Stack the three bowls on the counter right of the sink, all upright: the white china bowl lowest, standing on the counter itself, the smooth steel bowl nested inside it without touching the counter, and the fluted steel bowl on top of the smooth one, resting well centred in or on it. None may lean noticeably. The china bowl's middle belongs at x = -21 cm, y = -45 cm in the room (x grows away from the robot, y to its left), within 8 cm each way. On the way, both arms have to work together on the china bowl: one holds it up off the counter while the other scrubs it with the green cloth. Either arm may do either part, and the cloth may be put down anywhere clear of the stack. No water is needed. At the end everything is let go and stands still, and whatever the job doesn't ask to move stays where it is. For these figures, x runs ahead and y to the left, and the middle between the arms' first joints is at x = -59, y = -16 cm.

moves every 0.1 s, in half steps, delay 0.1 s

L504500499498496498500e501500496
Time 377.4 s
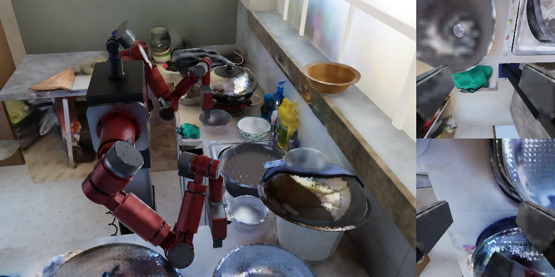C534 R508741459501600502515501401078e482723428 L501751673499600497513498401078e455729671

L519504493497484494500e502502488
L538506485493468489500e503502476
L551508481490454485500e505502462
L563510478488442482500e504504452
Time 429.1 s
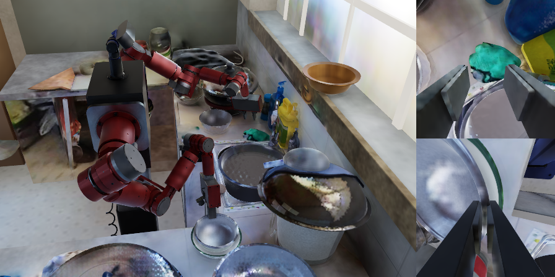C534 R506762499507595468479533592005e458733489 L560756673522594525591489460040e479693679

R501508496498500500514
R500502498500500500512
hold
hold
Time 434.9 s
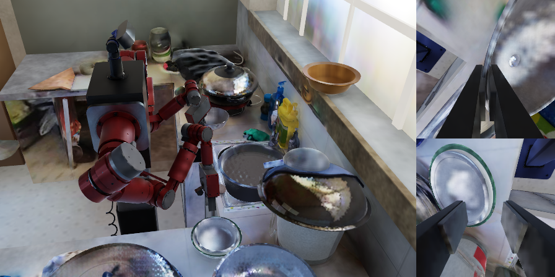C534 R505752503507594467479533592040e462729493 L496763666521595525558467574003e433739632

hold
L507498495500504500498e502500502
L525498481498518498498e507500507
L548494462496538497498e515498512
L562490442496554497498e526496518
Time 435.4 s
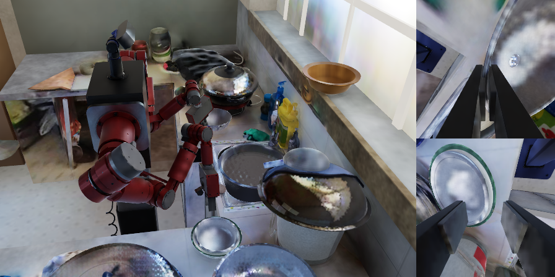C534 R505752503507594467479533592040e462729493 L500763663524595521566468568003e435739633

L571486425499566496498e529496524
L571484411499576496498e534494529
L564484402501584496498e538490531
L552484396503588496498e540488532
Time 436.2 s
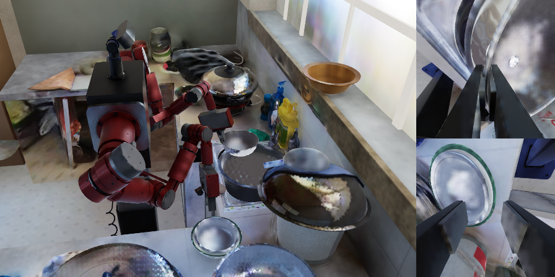C534 R505752503507594467479533592040e462729493 L522758620530594482586465463003e450735645

L488500438502562500498e531482524
L486500454502550500498e523486521
L486502470502536502498e520488515
L492500485502520502498e511492510
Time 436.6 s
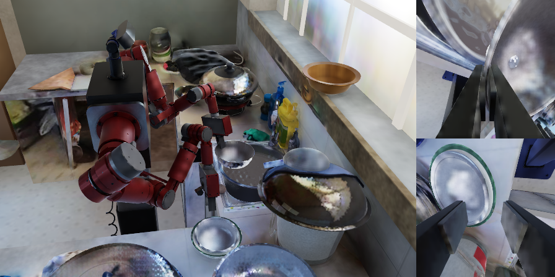C534 R505752503507594467479533592040e462729493 L519758607519594472562466429003e455732650

L499500496502506500498e506496503
hold
hold
hold
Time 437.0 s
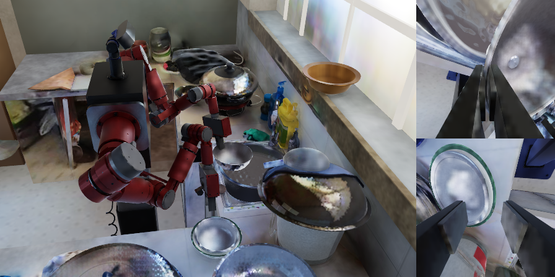C534 R505752503507594467479533592040e462729493 L519758605517594472558467426003e457731651

hold
R502500502500496500500e502500500
R509500509502488500500e504498499
R517498521504478501500e510496499
R526496530504468501500e514492500
R531496539504460501500e518492498
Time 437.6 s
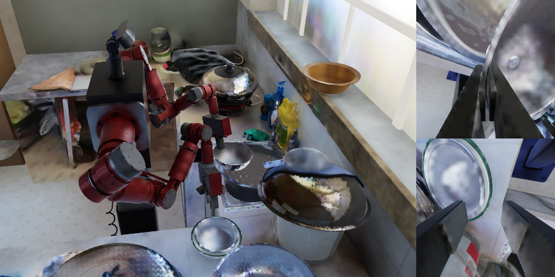C534 R507752507510595471467531589040e463728493 L519758606517594472558467426003e457731651

R534496549506450501500e522490499
R535494557506444501500e524488499
R536492563504438501500e526484500
R533490569502432500500e529482498
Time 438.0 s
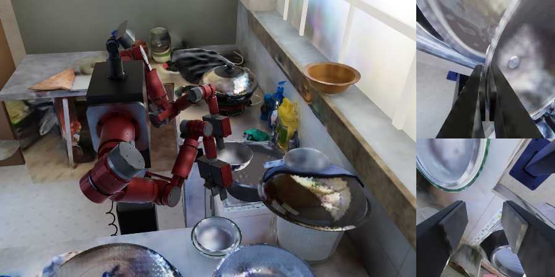C534 R515751518519596481434527570040e468726493 L519758606517594472558467425003e457731651

R528490573502430498500e531482498
R524492574502428498500e529482498
R520492575500428498500e531478498
R514490575500428498500e531476498
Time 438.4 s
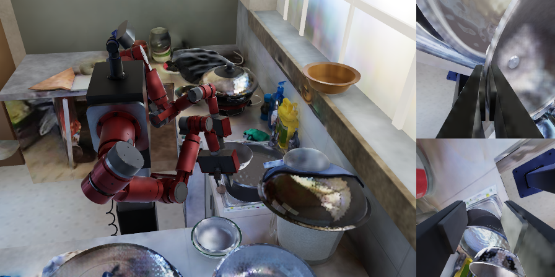C534 R520750535526597496407526526040e474722493 L519758606517594472558467425003e457731651

R508490572501428496500e531476498
R505492569499430496500e529476498
R500494563499434496500e526474500
R496494558499438496500e525476497
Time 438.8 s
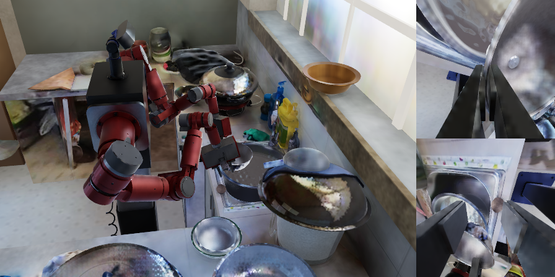C534 R521748552526596511408528473040e480717492 L519758606517594472558467425003e457731651

R495496552499442496500e525476497
R494494548501446494500e523478497
R493496539501454494500e519480496
R493498533499460496500e516482498
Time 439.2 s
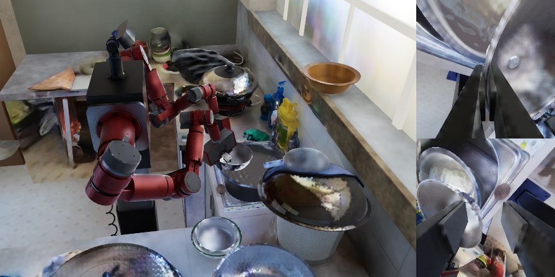C534 R520747564522595522429531436040e485712492 L519758606517594472558467425003e457731651

R495498525499466496500e512484500
R493498521501474496500e510488497
R496498514500480498500e508492497
R499500506500488498500e504494499
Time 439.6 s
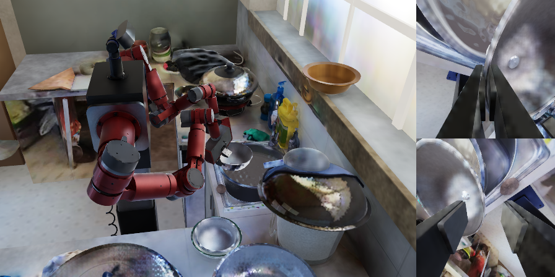C534 R518747570518595527447533422040e487709492 L519758606517594472558467425003e457731651

Re502498498
hold
hold
hold
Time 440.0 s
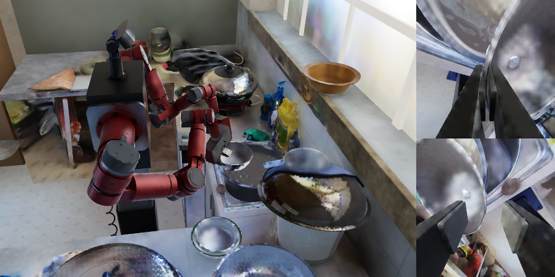C534 R518747570518594528450533420040e488709492 L519758606517594472558467425003e457731651

hold
R501510504500500500490
R505522507500500500490
R505528507
R505528507
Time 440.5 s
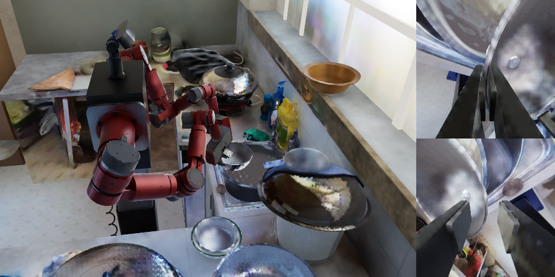C534 R519750571518594528450533420031e487709492 L519758606517594472558467425003e457731651

R505526509
R503526508
R503526506
R503522505
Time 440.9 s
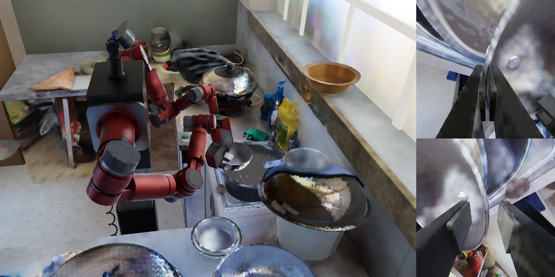C534 R520755573518594528450533420031e486710492 L519758606517594472558467425003e457731651

R501514504500500502469
R500508502500500502469
R500504502500500500486
R500502502500498500495
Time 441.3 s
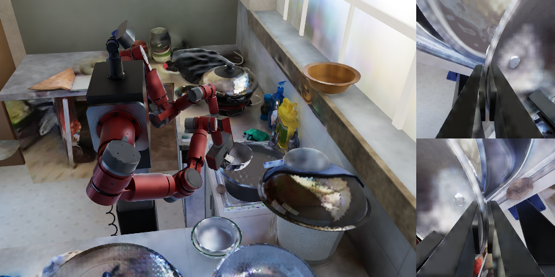C534 R521758573517594528449533420005e485711493 L519758606517594472558467426003e457731651

R500500500500498500495
R500500500500500500495
Re493504505 L500498502500500500534
L500496502500500500534
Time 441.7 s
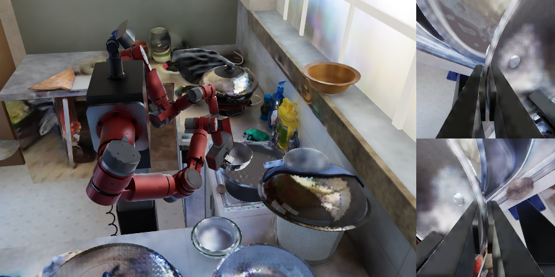C534 R521758573517594528449533420005e485711493 L519758606517595472558468425009e457731651

R496500501 L497486504500500500524
L495476507500500500505
L497472508
L497472508
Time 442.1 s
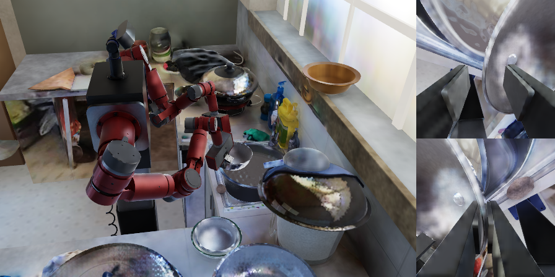C534 R520758573517594528449533420005e485711493 L518754607517595472558468425039e458730651

L497472508
L497474506
L495474505
L497482506
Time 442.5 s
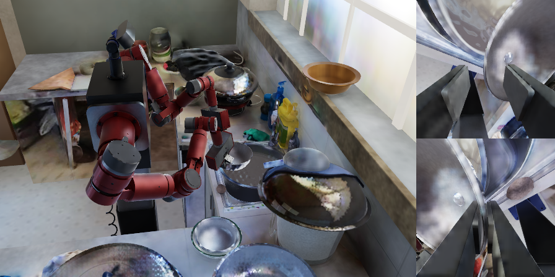C534 R520758573517594528449533420005e485711493 L517749608517595472558468425039e460727650

R492476467 L480458530511500510500
R485450433 L458428555526500520500e546450470
R494468459 L482448530515498508500e530466476
R501494490 L500482500
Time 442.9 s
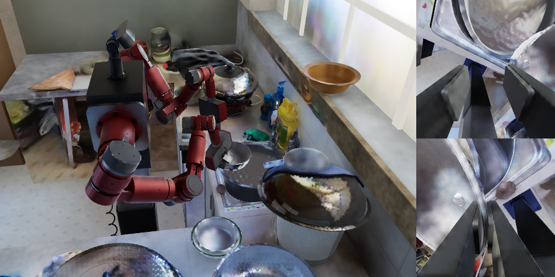C534 R518752566517595528450532420005e486713488 L511740616509598482560481422040e465722647

hold
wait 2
R503500496498502500496e498502500
R504500488498510500496e494506501
R503500480500520498496e486514500
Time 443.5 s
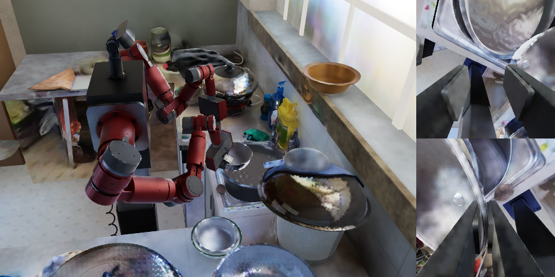C534 R519752564518595527448532421005e486714488 L511738616509598483560481423040e466721646

R502500470498530498496e480522501
R501498460498540500496e473524504
R501496450500550498496e467528506
R500496439502558498496e461532505
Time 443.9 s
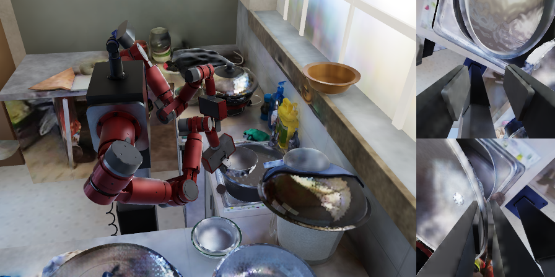C534 R520751556526595519429532438005e481719488 L511738616509598483561481423040e466721646

R498496429502566500496e457532506
R491496418504572501496e455530506
R484496409504576499496e451532503
R475498402504582499496e449530505
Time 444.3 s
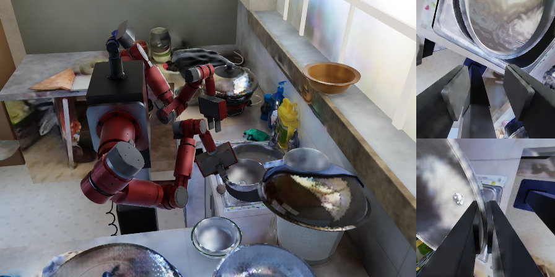C534 R520750538534594504407535484005e472726489 L511738616509598483561481423040e466721646

R465500400504582501496e449526505
R457504401504580503496e449524503
R450506404504576503496e453520502
R445504414502570500496e455518502
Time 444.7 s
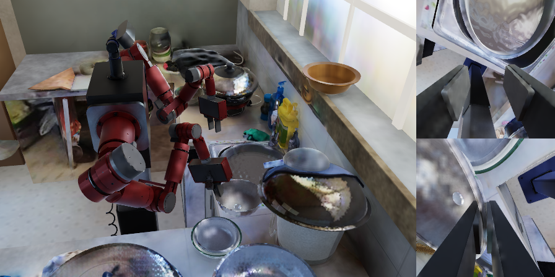C534 R512749515531594484417535544004e462731489 L511738616509598483561481423040e466721646

R445504426500564502496e461514503
R451506443500552502496e469510502
R461504460500538500496e476508501
R477502479500520502496e486504502
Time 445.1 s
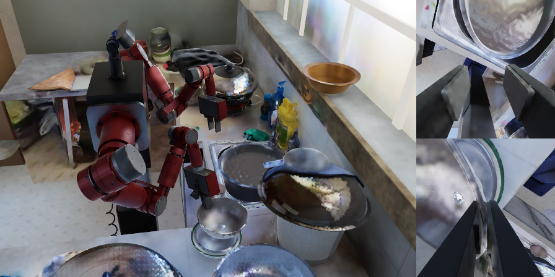C534 R501750499521594472445535576004e454734490 L511738616509598483561481423040e466721646

R491500493500506502496e496500501
hold
hold
hold
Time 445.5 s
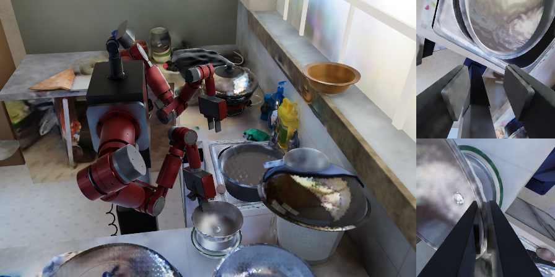C534 R499750498519594471449534579004e453734490 L511738616509598483561481423040e466721646

hold
R500512500
R502524500
R500528500
R498528500
R498528498
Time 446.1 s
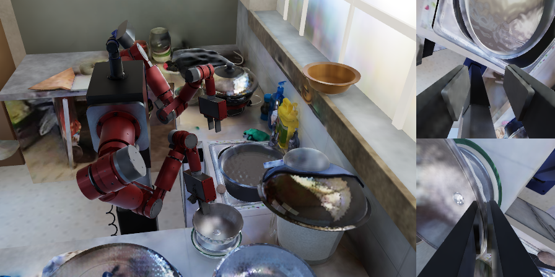C534 R500755498519594471449534579004e450735488 L511738616509598483561481423040e466721646

R498530498
R498524500
R498510500500500500526
R500502498502500500526
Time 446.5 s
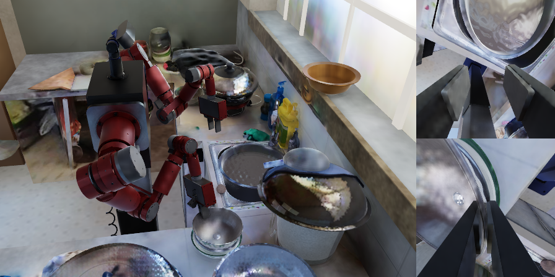C534 R499760498519594471449534579010e448737486 L511738616509598483561481423040e466721646

R500502498500500500514
hold
hold
hold
R495476507500500500510
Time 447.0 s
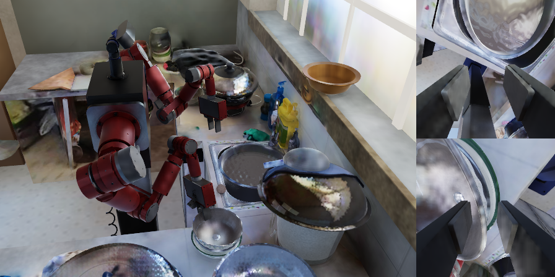C534 R499760498519594472449534579030e448737486 L511738616509598483561481423040e466721646

R490454515500500500510
R493446521
R493446519
R509438493
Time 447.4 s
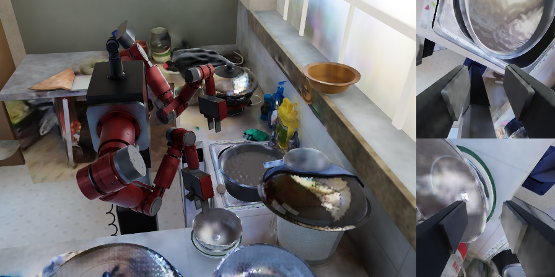C534 R497751500518594471449534579040e451734491 L511738616509598483561481423040e466721646

R526432469
R521460481
R508488497
hold
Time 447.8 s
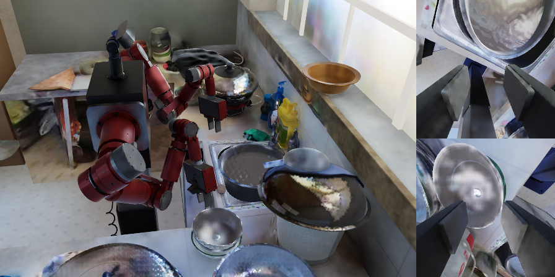C534 R500741497519594471449534579040e459730493 L511738616509598483561481423040e466721646

hold
hold
hold
hold
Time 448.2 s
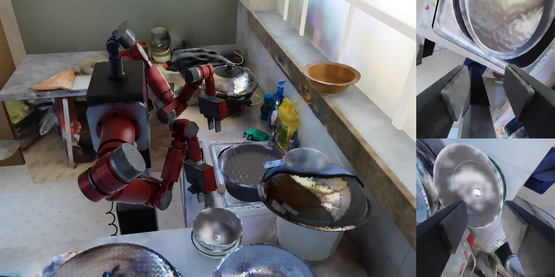C534 R500741497519594471449534579040e459730493 L511738616509598483561481423040e466721646

hold
hold
hold
hold
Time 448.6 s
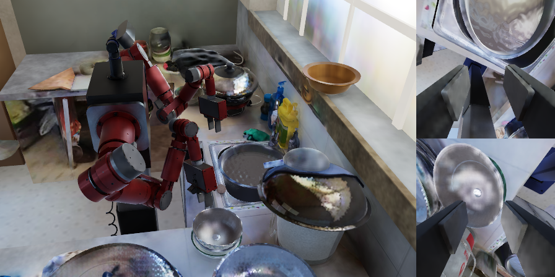C534 R500741497519594471449534579040e459730493 L511738616509598483561481423040e466721646

hold
hold
hold
hold
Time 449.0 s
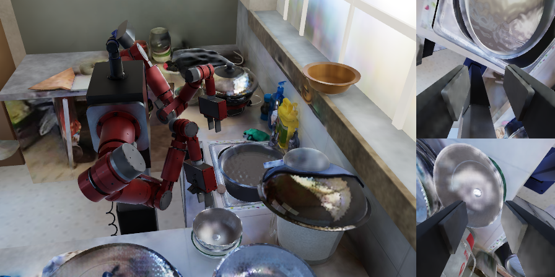C534 R500741497519594471449534579040e459730493 L511738616509598483561481423040e466721646

done
